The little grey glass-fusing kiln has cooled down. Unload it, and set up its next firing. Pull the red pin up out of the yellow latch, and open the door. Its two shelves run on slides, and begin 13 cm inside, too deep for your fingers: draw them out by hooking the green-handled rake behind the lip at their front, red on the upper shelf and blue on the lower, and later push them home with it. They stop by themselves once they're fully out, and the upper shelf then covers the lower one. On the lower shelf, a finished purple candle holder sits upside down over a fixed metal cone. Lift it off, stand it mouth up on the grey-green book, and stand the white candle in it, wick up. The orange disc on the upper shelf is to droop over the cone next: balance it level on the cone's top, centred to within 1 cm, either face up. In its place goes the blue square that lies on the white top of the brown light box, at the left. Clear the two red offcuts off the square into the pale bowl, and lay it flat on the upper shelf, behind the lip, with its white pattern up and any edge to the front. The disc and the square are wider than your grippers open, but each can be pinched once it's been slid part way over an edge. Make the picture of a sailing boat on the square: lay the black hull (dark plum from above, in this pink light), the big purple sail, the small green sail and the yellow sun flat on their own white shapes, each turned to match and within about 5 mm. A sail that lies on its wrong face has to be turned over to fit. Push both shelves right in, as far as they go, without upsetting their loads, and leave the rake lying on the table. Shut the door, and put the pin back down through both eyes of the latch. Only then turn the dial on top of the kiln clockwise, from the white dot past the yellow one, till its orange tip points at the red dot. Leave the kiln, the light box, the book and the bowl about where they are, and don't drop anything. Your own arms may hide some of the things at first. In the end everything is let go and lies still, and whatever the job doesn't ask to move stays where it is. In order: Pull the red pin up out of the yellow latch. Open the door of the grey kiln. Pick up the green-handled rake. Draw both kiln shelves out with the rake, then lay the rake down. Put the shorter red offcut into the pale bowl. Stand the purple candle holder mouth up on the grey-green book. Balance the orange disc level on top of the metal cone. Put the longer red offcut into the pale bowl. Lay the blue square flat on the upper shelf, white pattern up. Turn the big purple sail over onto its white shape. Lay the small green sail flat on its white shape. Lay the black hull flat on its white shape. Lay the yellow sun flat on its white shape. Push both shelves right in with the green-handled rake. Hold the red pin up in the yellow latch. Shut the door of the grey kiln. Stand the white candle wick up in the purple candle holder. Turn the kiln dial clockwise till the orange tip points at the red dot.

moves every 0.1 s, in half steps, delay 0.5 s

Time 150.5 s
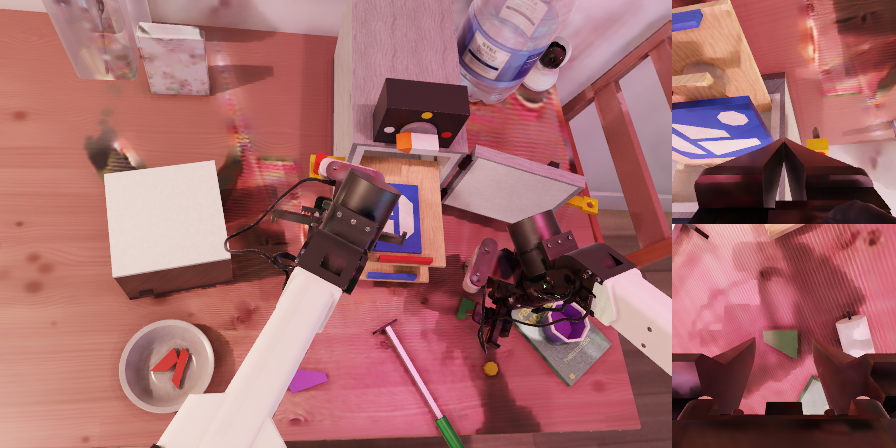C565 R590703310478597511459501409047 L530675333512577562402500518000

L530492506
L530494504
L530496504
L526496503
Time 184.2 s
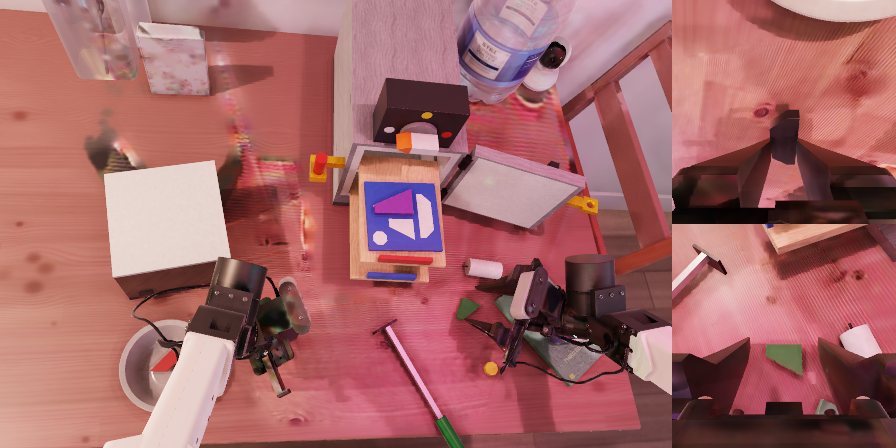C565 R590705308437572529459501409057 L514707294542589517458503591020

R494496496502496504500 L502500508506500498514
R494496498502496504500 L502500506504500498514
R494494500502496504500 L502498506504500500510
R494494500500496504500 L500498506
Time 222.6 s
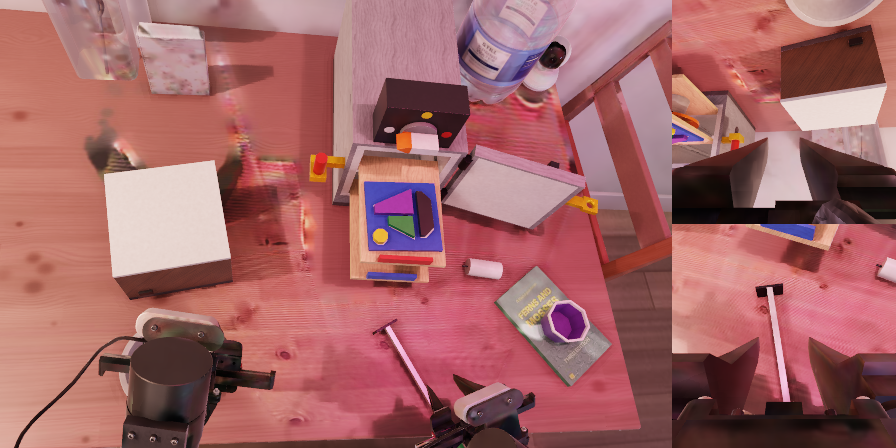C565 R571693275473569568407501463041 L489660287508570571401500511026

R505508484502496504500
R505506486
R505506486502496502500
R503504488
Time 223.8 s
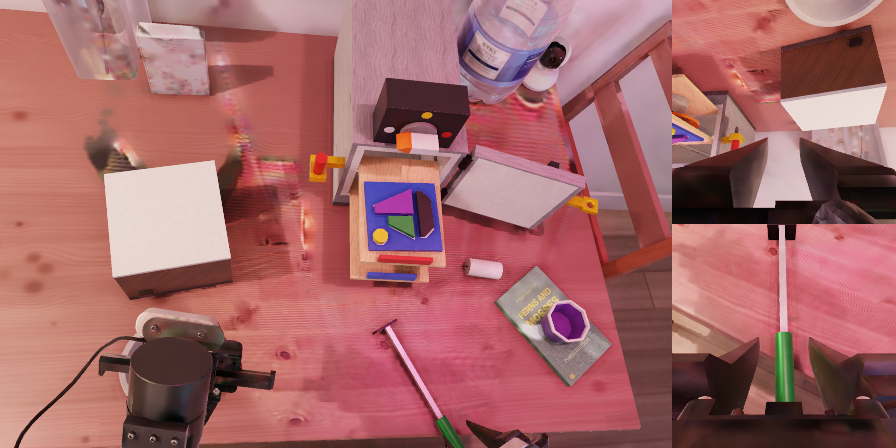C565 R579703261465568565413501451041 L489660287508570571401500511026

R500518498
R500540496
R498542500
R492530506
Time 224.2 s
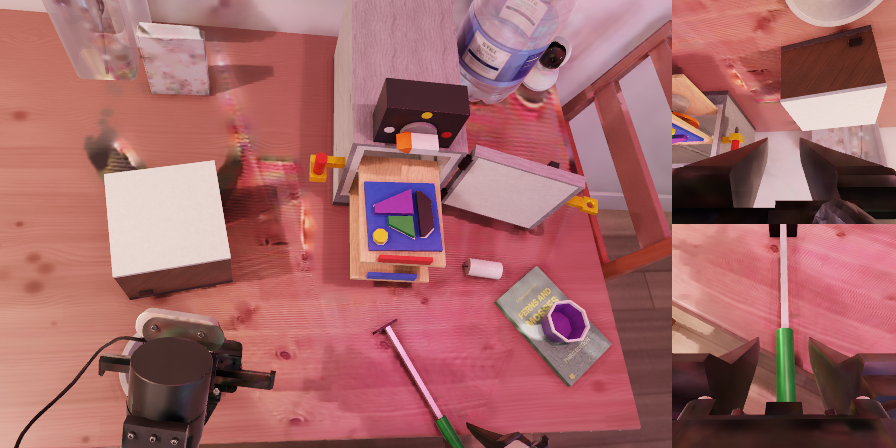C565 R579704260464567564413501451041 L489660287508570571401500511026

R490512507
R492502504
R494498500500496502460
R498500498500496500460
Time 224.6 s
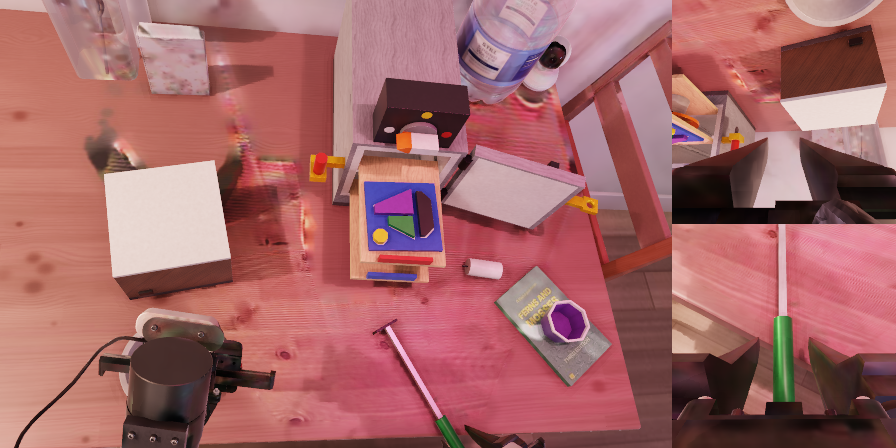C565 R580709259465568564413502451041 L489660287508570571401500511026

R498500498500496500473
R498500498500498500483
R498500498500498502483
R498500498500498502483
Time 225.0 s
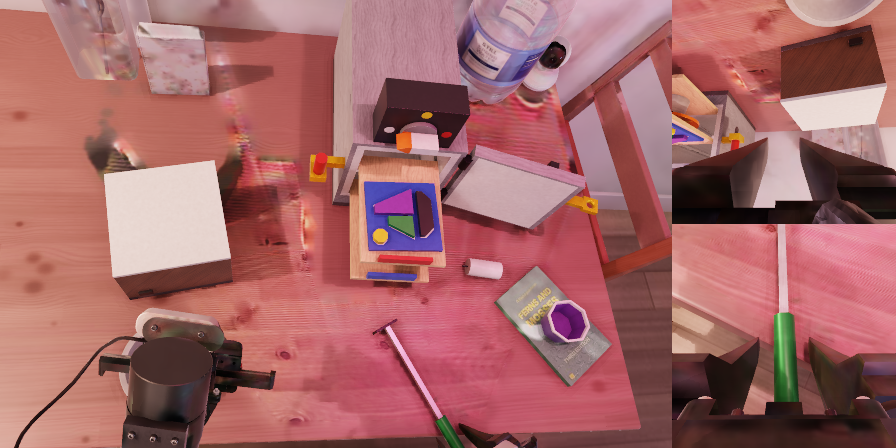C565 R579712260464567565412500452034 L489660287508570571401500511026

R498478498
R498456498
R500448500
R504454500
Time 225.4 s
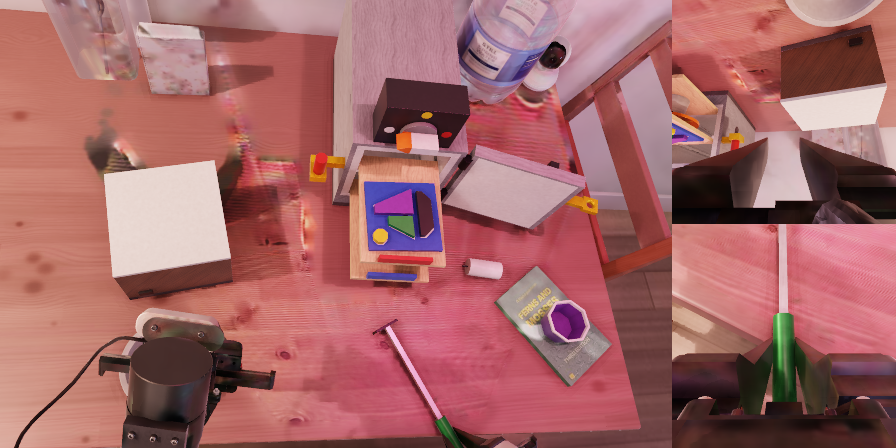C565 R579712260464567565413500451018 L489660287508570571401500511026

R504474500
R502490500
hold
R498496500
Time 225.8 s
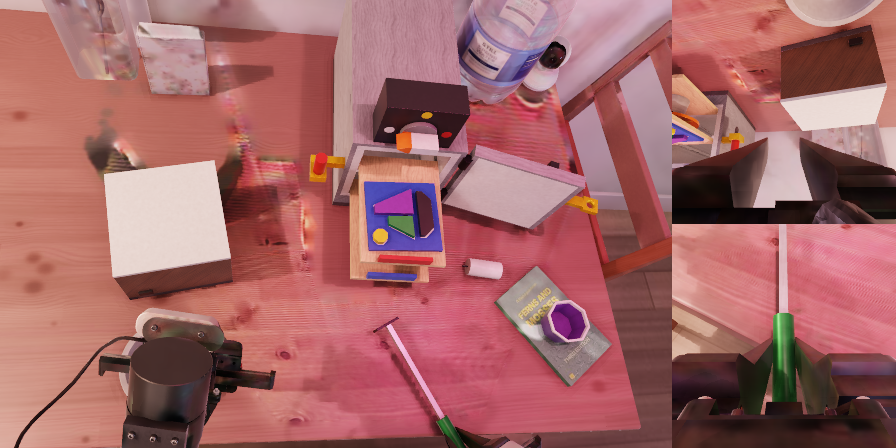C565 R578707260462566565413499451018 L489660287508570571401500511026

R496496500
R496496500
R496496500
R498494502
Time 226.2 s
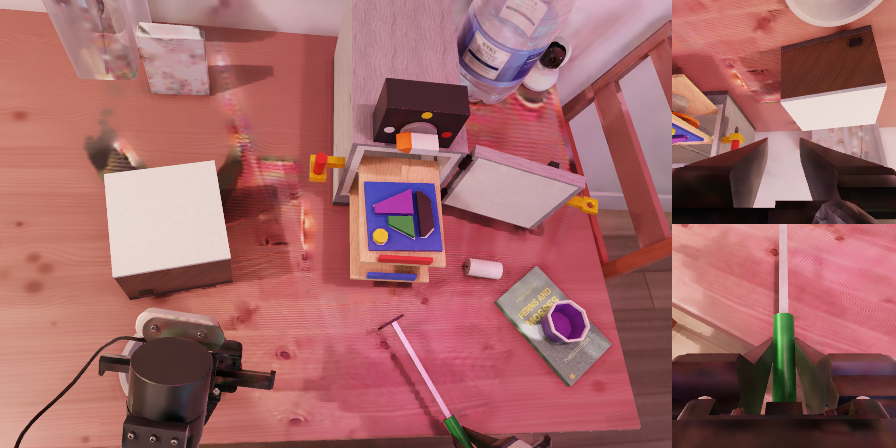C565 R579703260464567565413500451018 L489660287508570571401500511026

R498494502
R496496502
R496496502
R496496502
R496494502
R496494502
R482478503498508502490
R468460506498518502490
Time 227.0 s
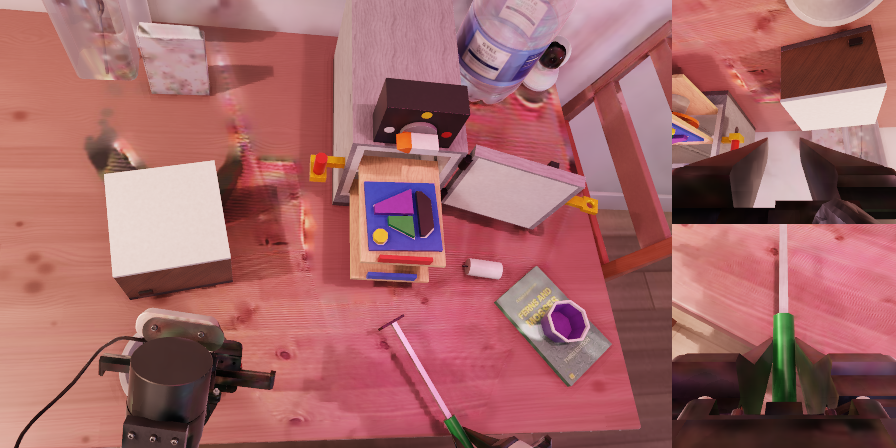C565 R579703260464567565413501451018 L489660287508570571401500511026

R453440509498532504490
R451432511496540502490
R451428513496544502490
R455430513496546500490
R457430512496546498490
R461432512496544498490
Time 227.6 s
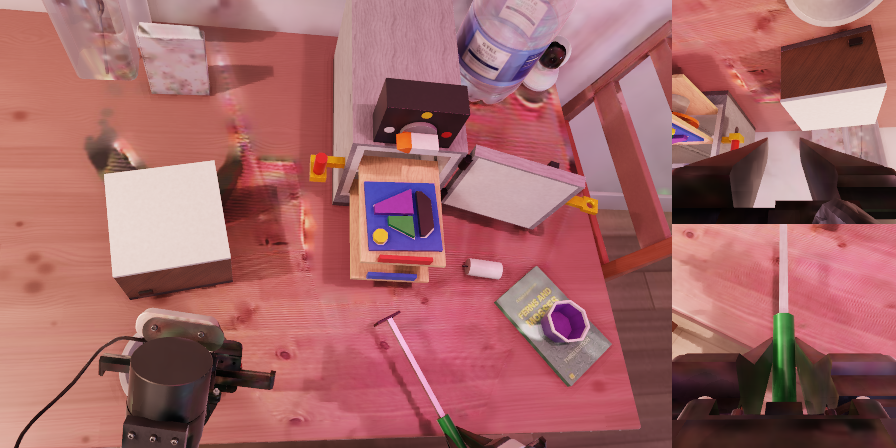C565 R574698260468568565410500456018 L489660287508570571401500511026

R473444511498536498490
R483456509500530496490
R498476506502518496490
R508488504502508496490
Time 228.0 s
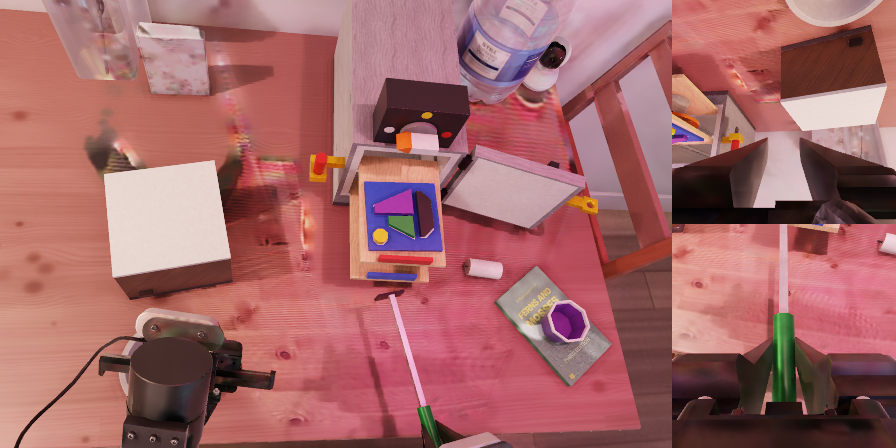C565 R562685262484571569402497480018 L489660287508570571401500511026

R510494505
R506494504
R504496504
R506496504
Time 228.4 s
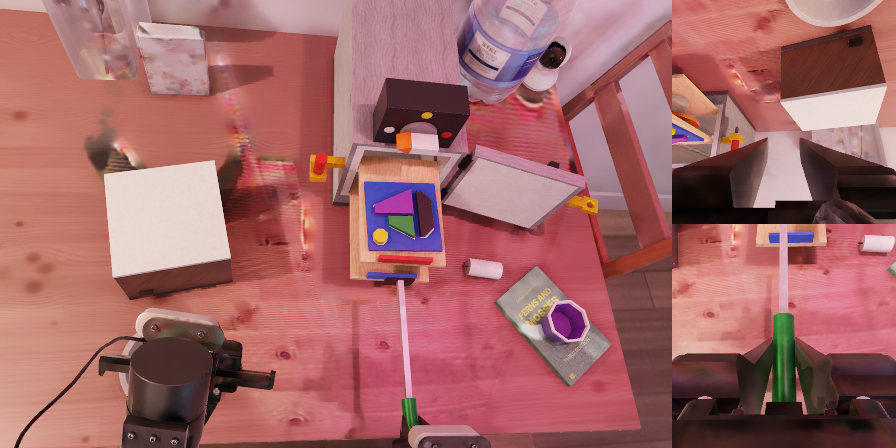C565 R554675263498573568400496501018 L489660287508570571401500511026

R506496504
R506496504
R504496504
R504496504
R504496504
R504496504
R504496504
R505496514504500498490
R505496526
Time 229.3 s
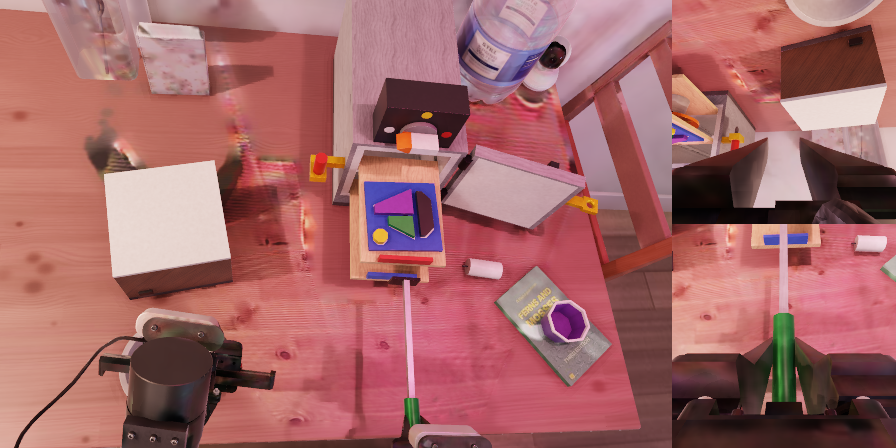C565 R554675263500573568400497503018 L489660287508570571401500511026

R504496532504498496490
R502496532504496496490
R502496538504496496490
R499496546
R500496562
R500496576
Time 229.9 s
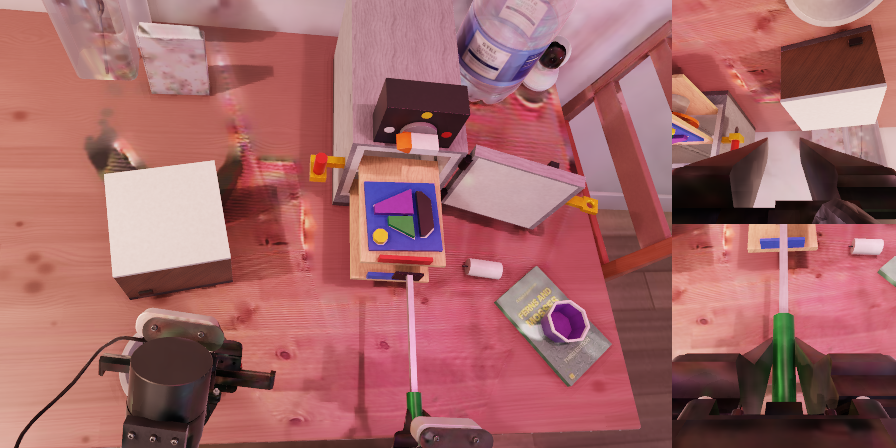C565 R555675265501573568400498504018 L489660287508570571401500511026

R499496560
R497496560
R498496570
R497496560
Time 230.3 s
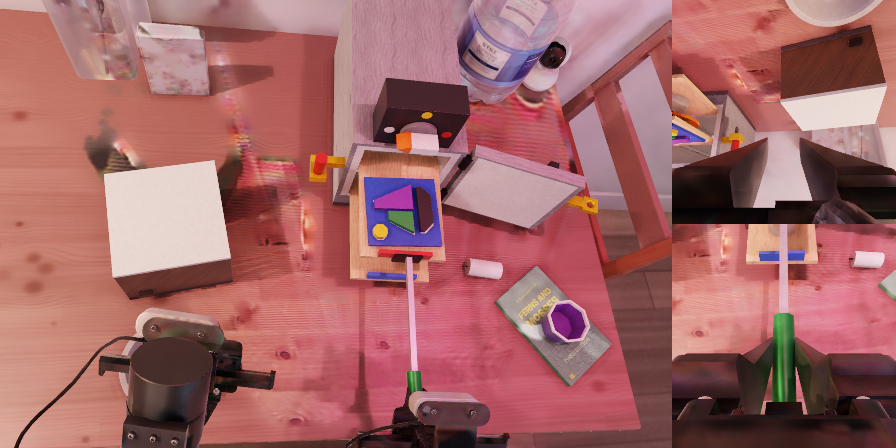C565 R556675272502572569400500503018 L489660287508570571401500511026

R497496560
R496496568504498498490
R497496558
R497496560
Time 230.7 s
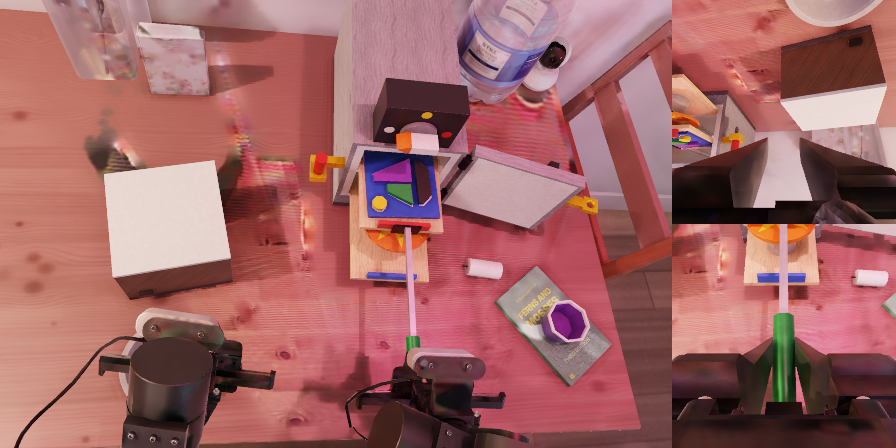C565 R556675284502572569400500502018 L489660287508570571401500511026

R496494570
R494494562
R494494562
R496494570
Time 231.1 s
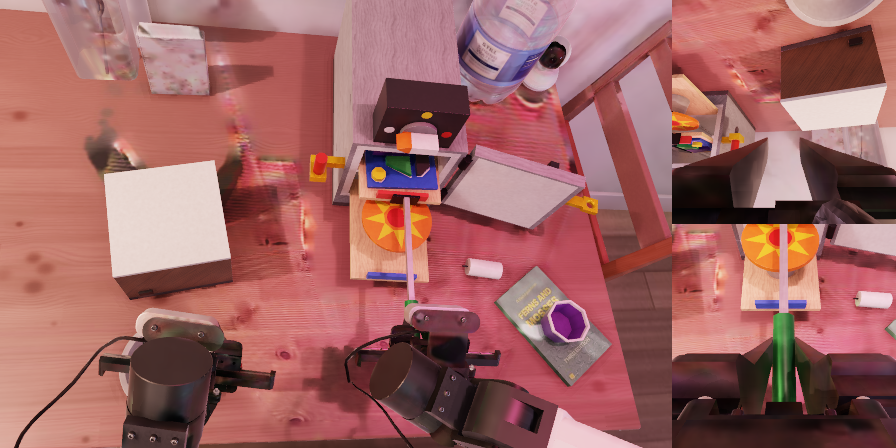C565 R557675295503572569400501502018 L489660287508570571401500511026

R496494562
R496496562
R496494570
R497496560
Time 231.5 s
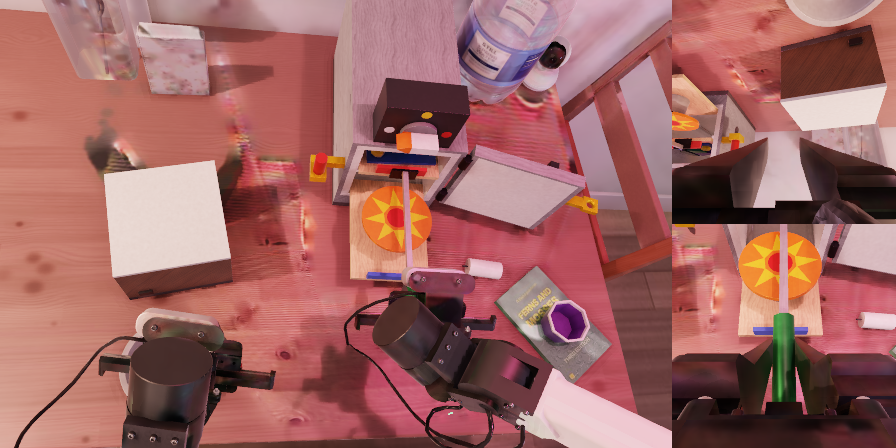C565 R557675305503572569400502502018 L489660287508570571401500511026

R496496562
R496496572
R497496560
R497496548
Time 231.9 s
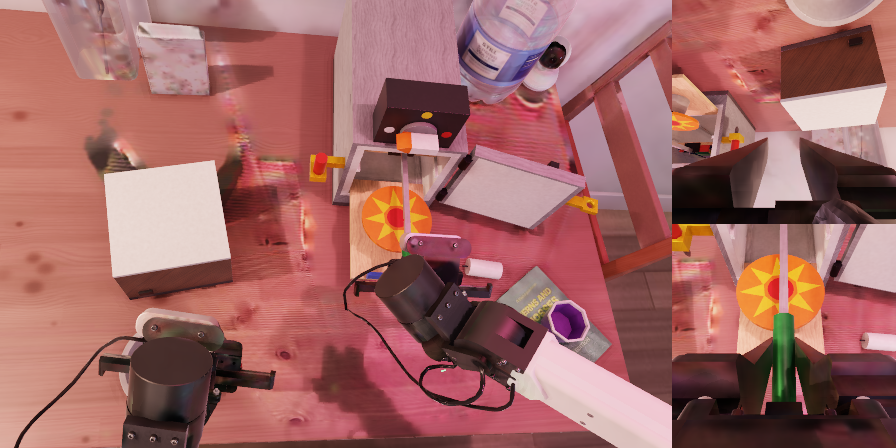C565 R557675316503572569400502502018 L489660287508570571401500511026

R495494548
R495496550
R496496542
R494496536
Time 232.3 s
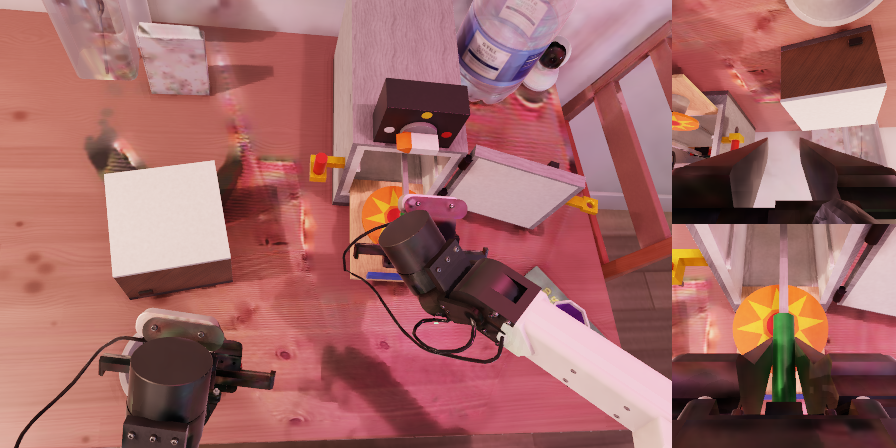C565 R557675328503572569400502503018 L489660287508570571401500511026

R494496536
R495496526
R495496514
R495496512504498504490
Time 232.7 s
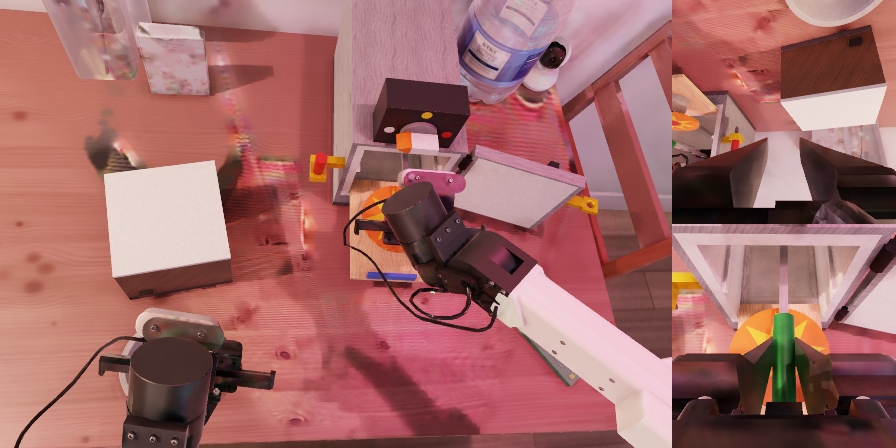C565 R557675335503572569400502503018 L489660287508570571401500511026

R495496512504498504490
R493496486504498504490
R492494458504498504490
R492490435
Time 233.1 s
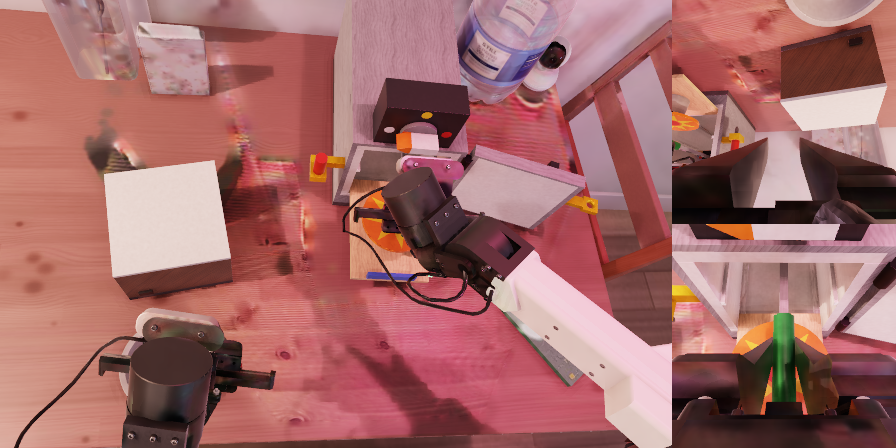C565 R557675339504573569400502503018 L489660287508570571401500511026

R486488429504498506490
R490492437504500506490
R494494438504502504490
R496492436504502504490
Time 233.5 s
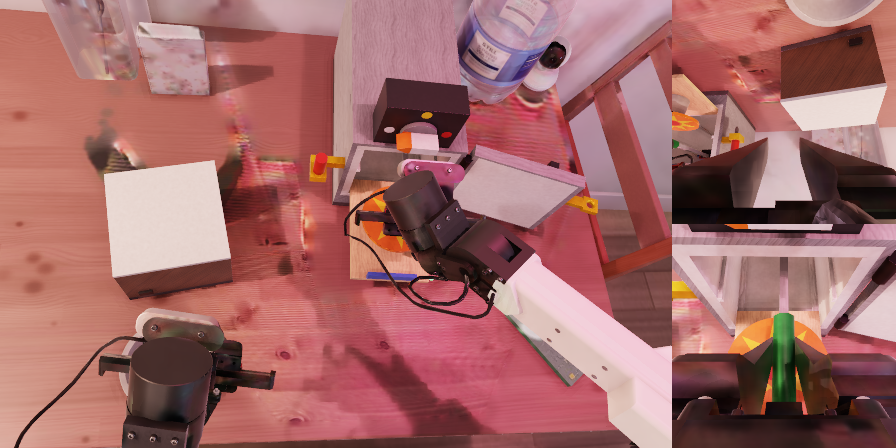C565 R558676337504573568400503503018 L489660287508570571401500511026

R494492430
R494494428
R494498426
R496498426
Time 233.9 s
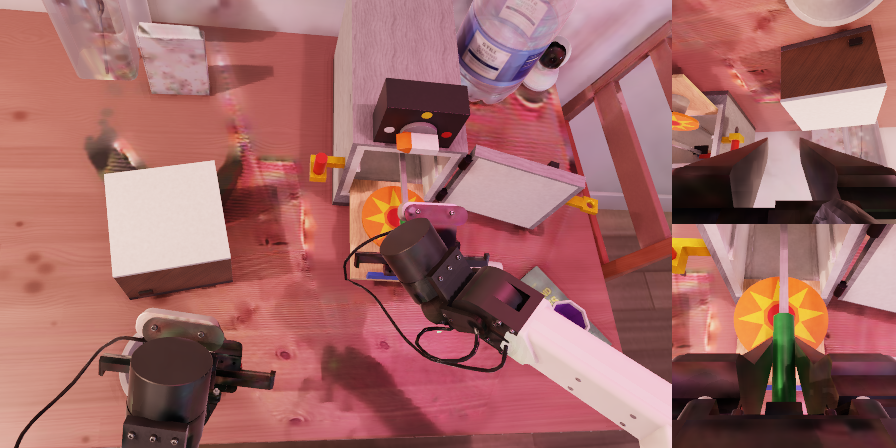C565 R557675323502573569400503501018 L489660287508570571401500511026

R498496428
R498496428
R498496426
R500498426
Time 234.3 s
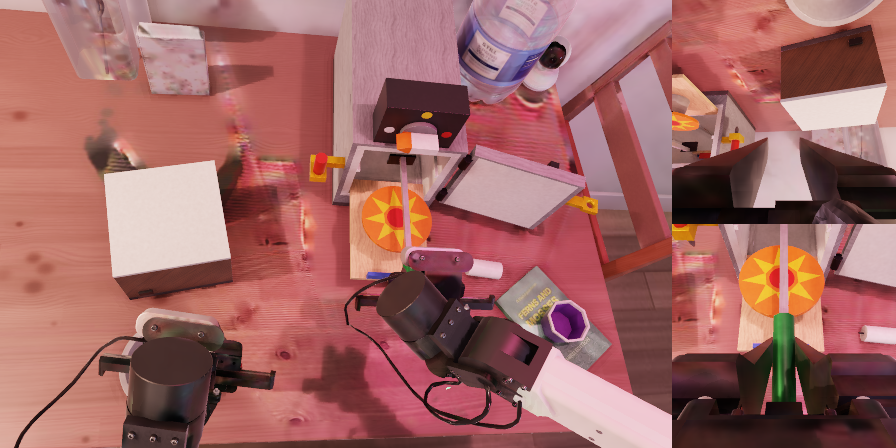C565 R556675308502572569400502500018 L489660287508570571401500511026

R502498426
R502498426
R502498430
R502498438
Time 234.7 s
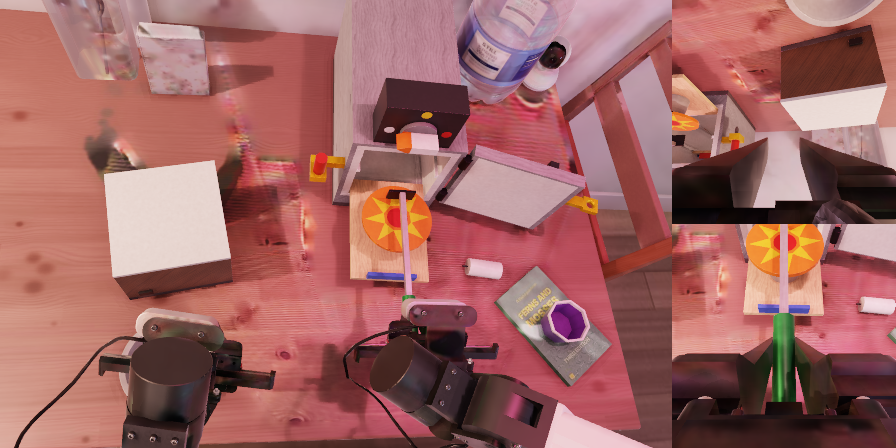C565 R556675293501572569400502500018 L489660287508570571401500511026

R503498450
R504496460500504502490
R504496472
R503496478
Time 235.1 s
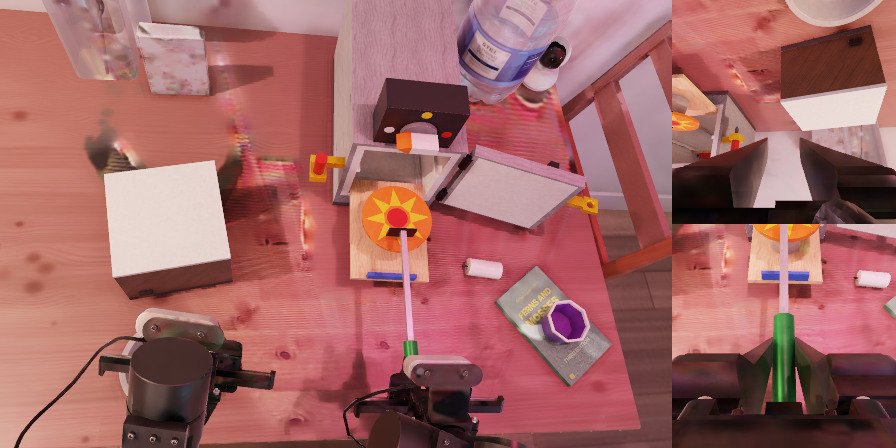C565 R555675279501572570400501500018 L489660287508570571401500511026

R501496480
R501496482
R501496486
R501498488
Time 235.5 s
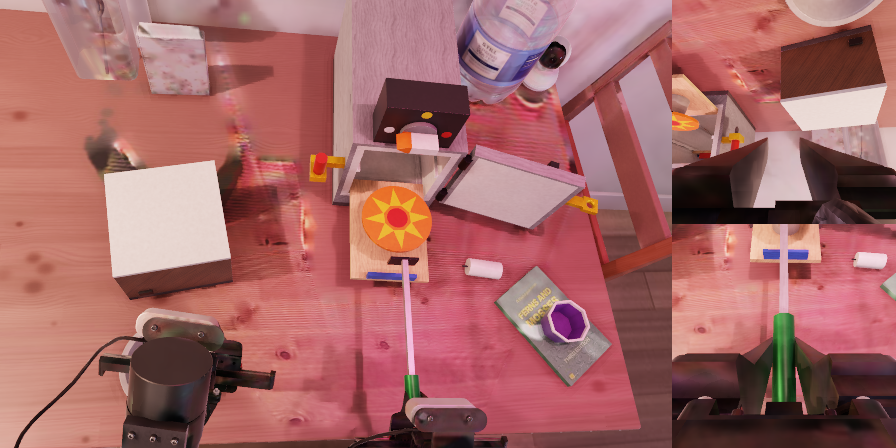C565 R555675269501572569400500501018 L489660287508570571401500511026

R501498486
R501498486
R502496492
R502496500
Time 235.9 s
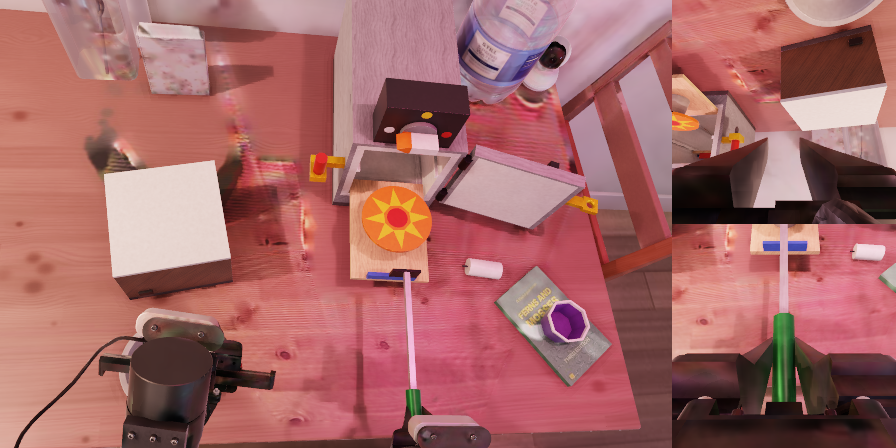C565 R555675265501572569400500501018 L489660287508570571401500511026

R502496502
R502496502
hold
hold
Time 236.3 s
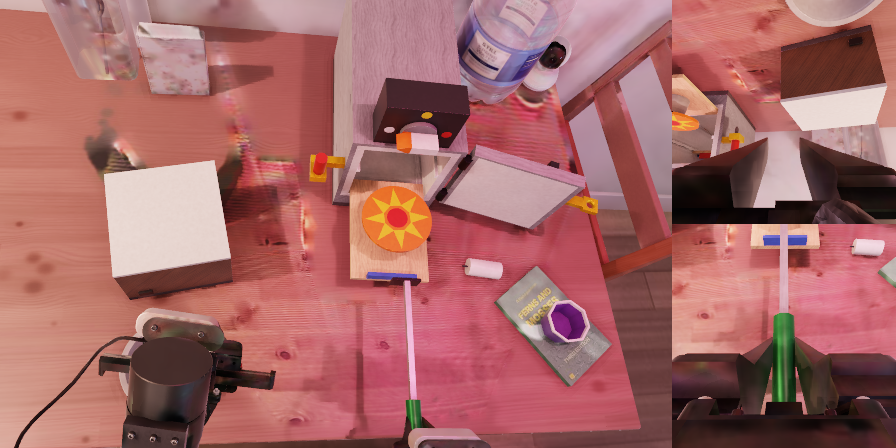C565 R555675262501572569400499501018 L489660287508570571401500511026

hold
R500520502
R498544504
R496558502
R494552504
R494542504
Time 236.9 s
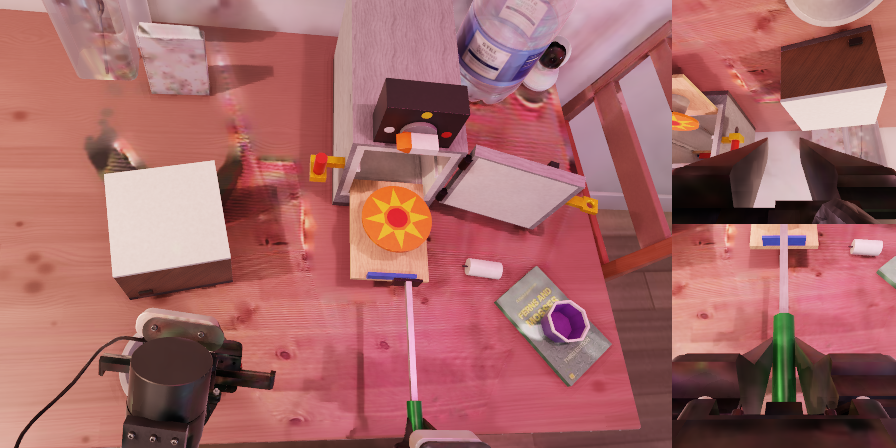C565 R555675262501572569400500502018 L489660287508570571401500511026

R496534504
R496526502
R498522502
R498520502
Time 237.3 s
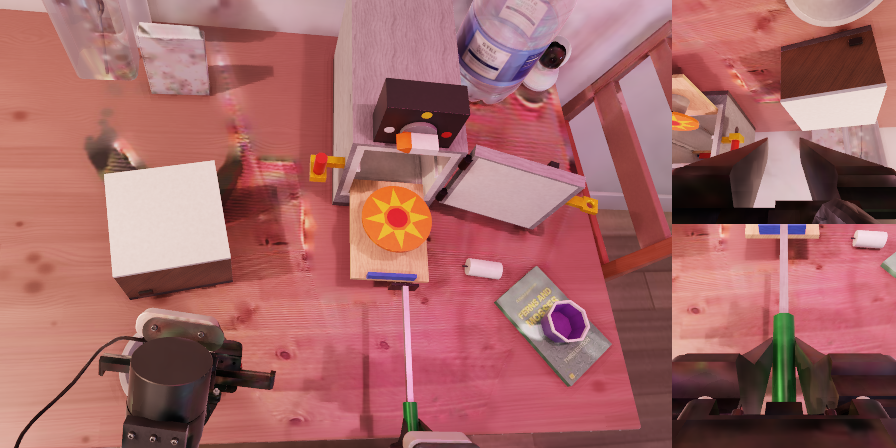C565 R556682262502572570400500502018 L489660287508570571401500511026

R498518502
R498518504
R498518504
R500518502
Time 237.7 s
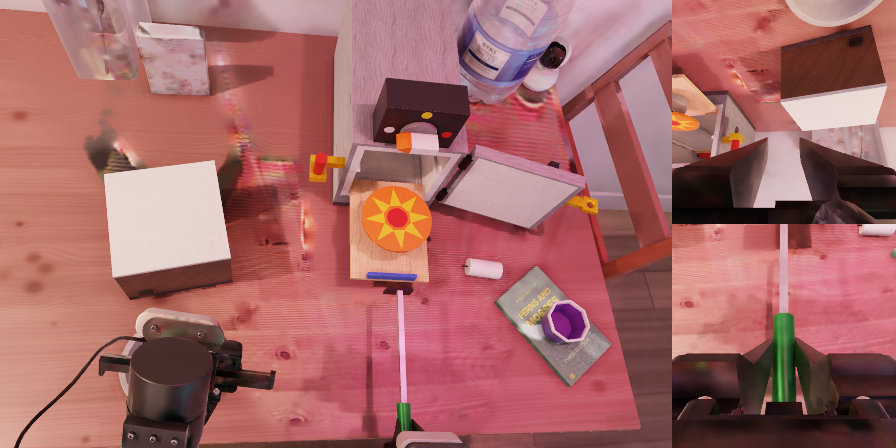C565 R555688262501571570400499502018 L489660287508570571401500511026

R498512502
R498506502
hold
hold
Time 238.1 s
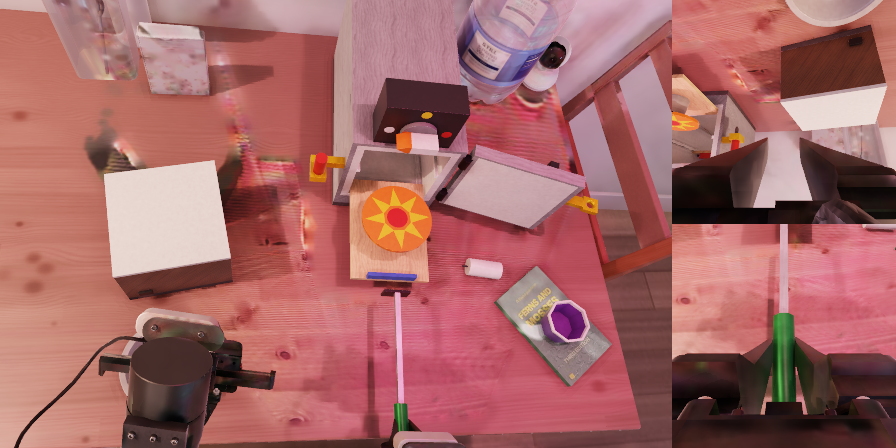C565 R555691263501571570400499502018 L489660287508570571401500511026

hold
hold
hold
R501502510
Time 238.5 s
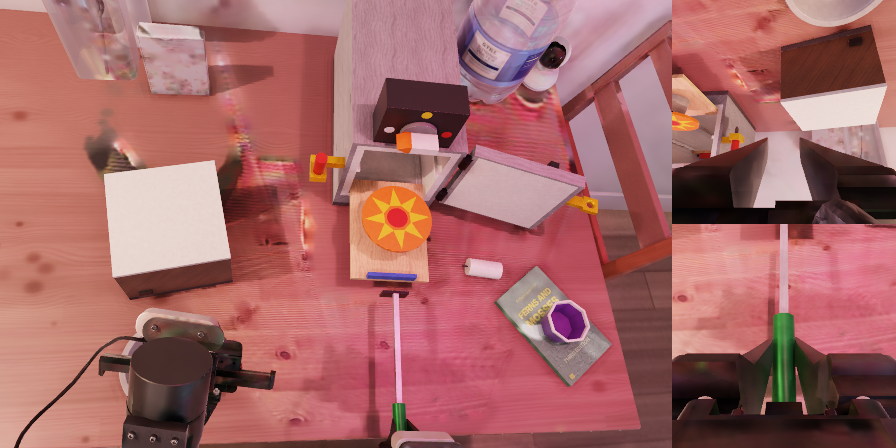C565 R555693263501571570400499502018 L489660287508570571401500511026

R501502520
R501500526
R499500526500498504490
R498500530
R498500532
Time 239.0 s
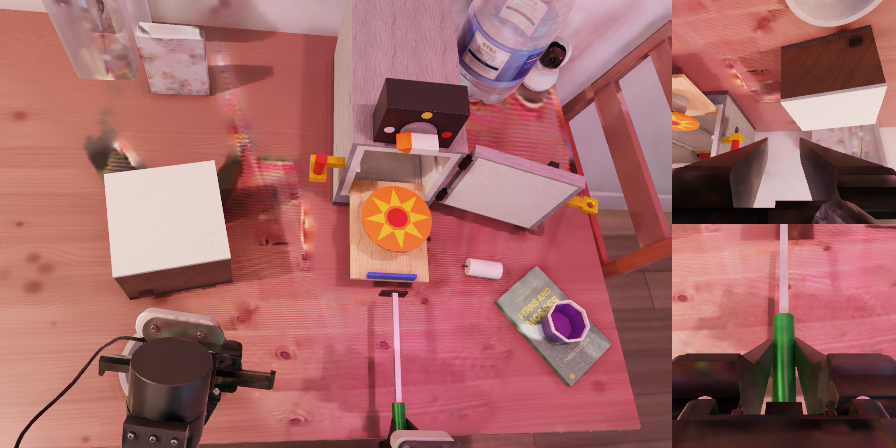C565 R555693263501571570400500502018 L489660287508570571401500511026

R497500550
R498500568
R497498554
R497498554
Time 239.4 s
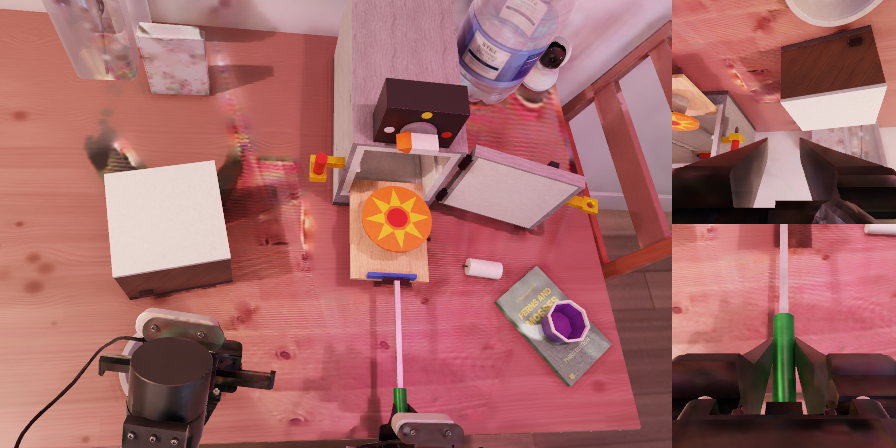C565 R556693268501571570400500502018 L489660287508570571401500511026

R496498564
R497498560
R495498560
R496498568
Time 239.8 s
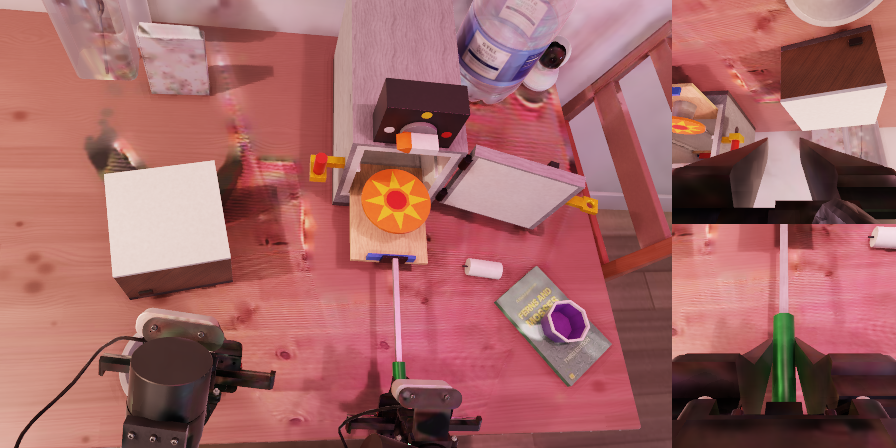C565 R556694278501572570400499502018 L489660287508570571401500511026

R495498558
R495498558
R494498566
R495496560
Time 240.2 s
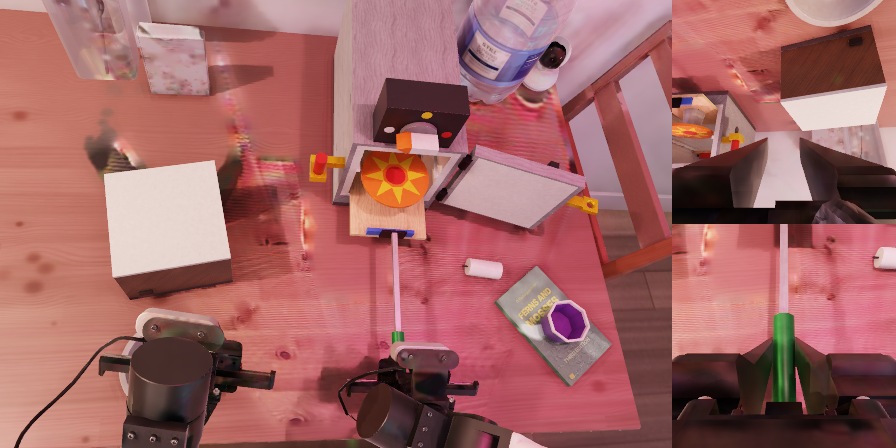C565 R556694288501572569400500502018 L489660287508570571401500511026

R495496560
R494496568502498504490
R495498560
R494498562
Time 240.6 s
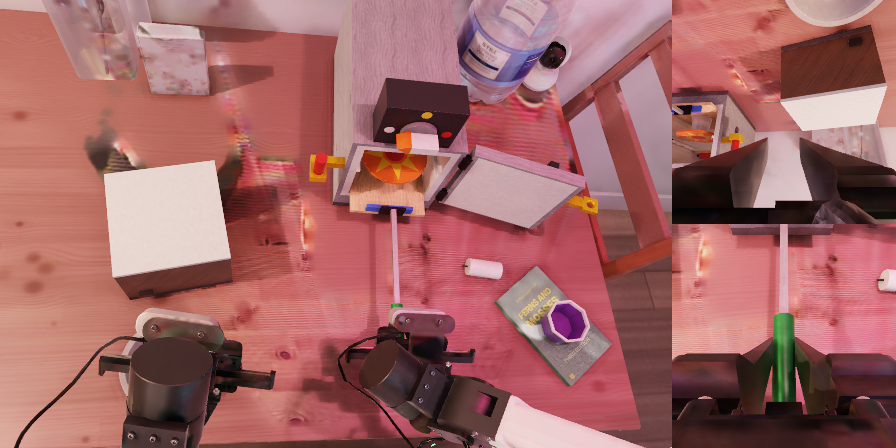C565 R556694299502572569400500502018 L489660287508570571401500511026

R494496568
R495496560
R495496560
R494496570
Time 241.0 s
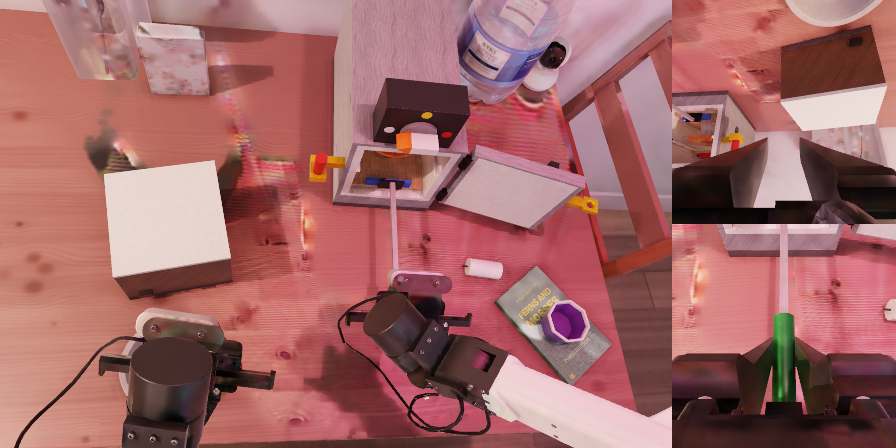C565 R557694311501572569400500502018 L489660287508570571401500511026

R495496560
R495496550
R493496550
R493496550502498504490
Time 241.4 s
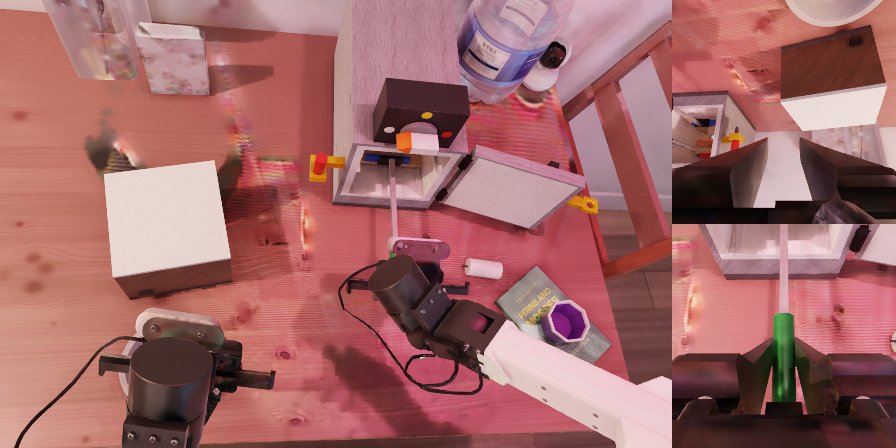C565 R557694322501572569400500502018 L489660287508570571401500511026

R494496540
R492496534
R492496534
R493498524
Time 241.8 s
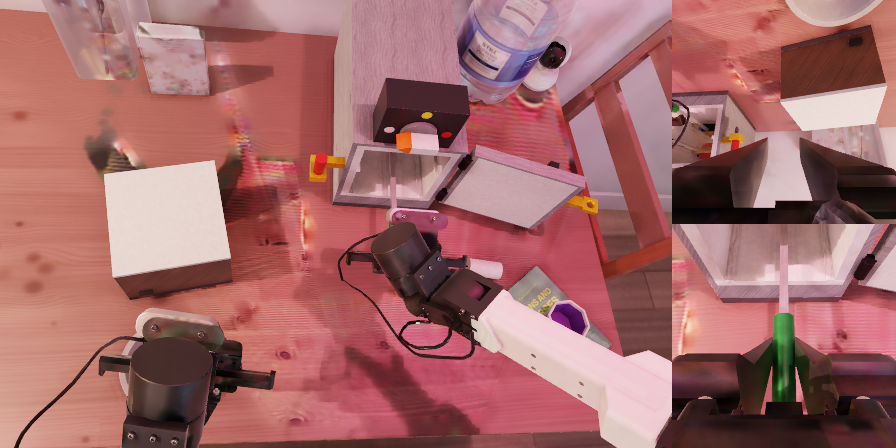C565 R557694332502572569400500502018 L489660287508570571401500511026

R491496518504498506490
R491496518506498506490
R491496518506498506490
R491494487506498508490
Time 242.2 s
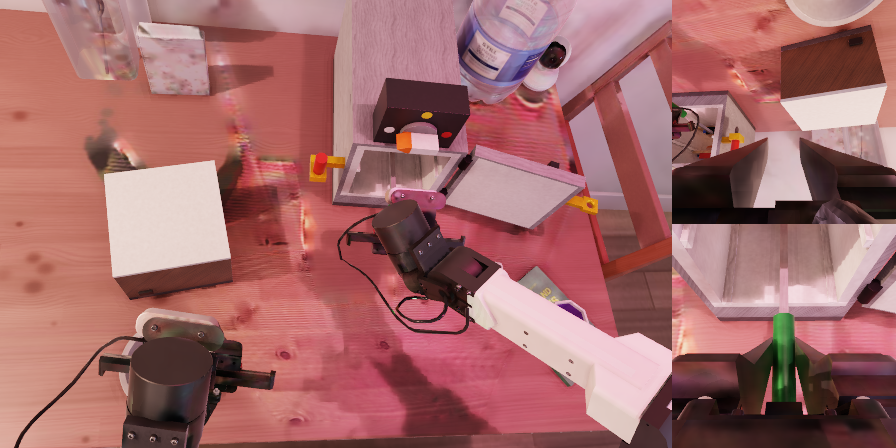C565 R557694338502573569400501502018 L489660287508570571401500511026

R490494457506498508490
R488490433504498506490
R482484427504500508490
R486488431504500508490
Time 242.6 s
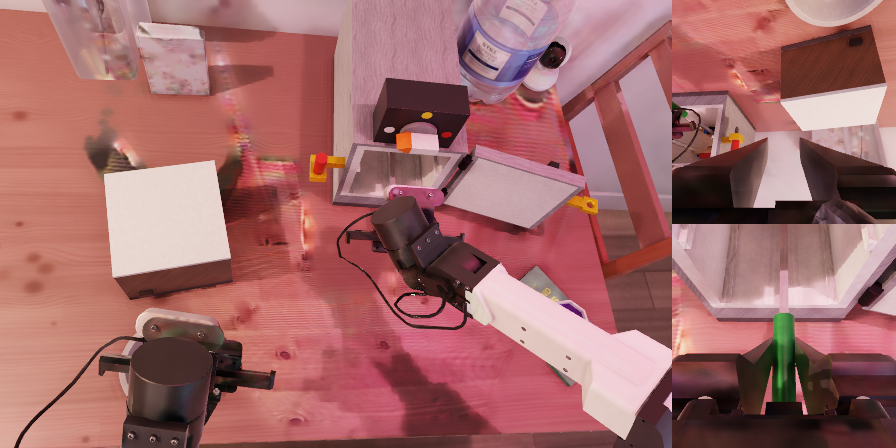C565 R557694339502573568400502502018 L489660287508570571401500511025

R490490431502502506490
R492492431502502506490
R492492427502502506490
R493494452502502506490
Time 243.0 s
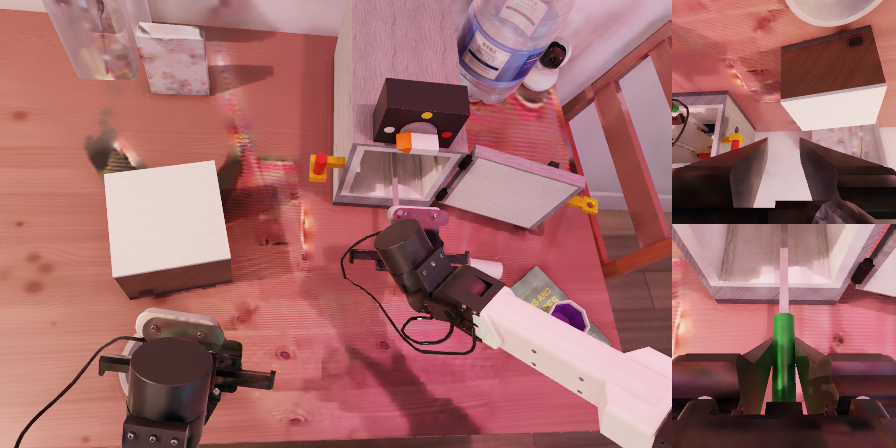C565 R558694330502573569400502501018 L489660287508570571401500511025

R493494452
R495494448
R495494446
R493494454
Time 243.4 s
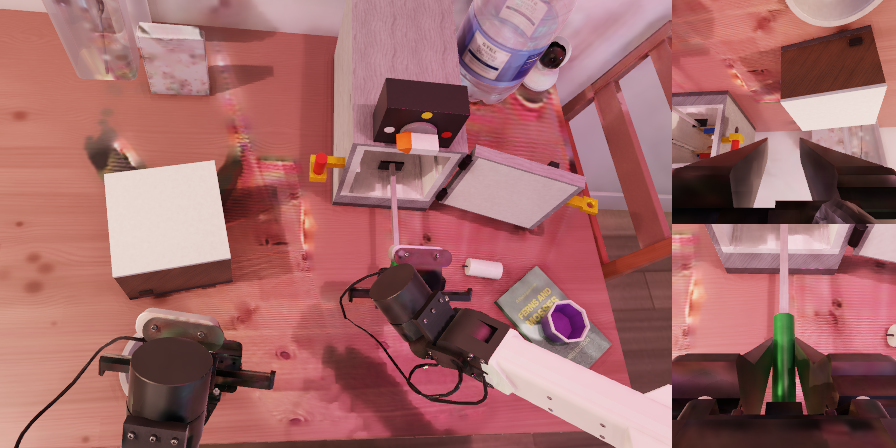C565 R557693316501572569400501500018 L489660287508570571401500511025

R496494470
R497494476
R497496478
R497496480
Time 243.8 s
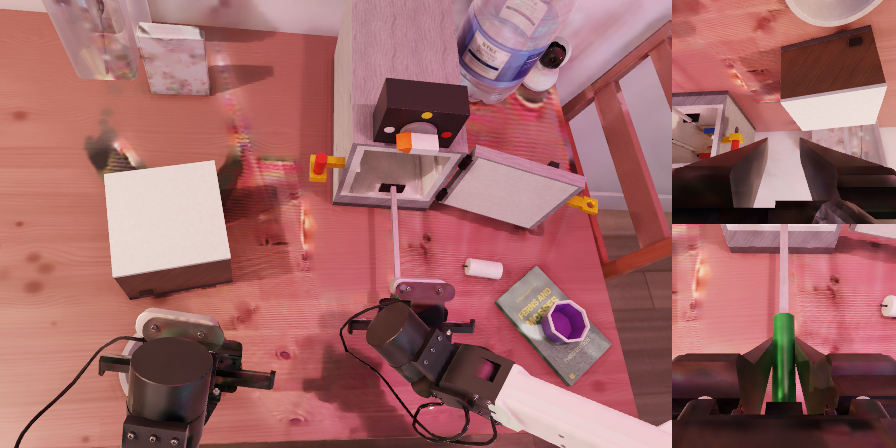C565 R557693306500572569400500500018 L489660287508570571401500511025

R497496482
R497496484
R497496484
R497496484
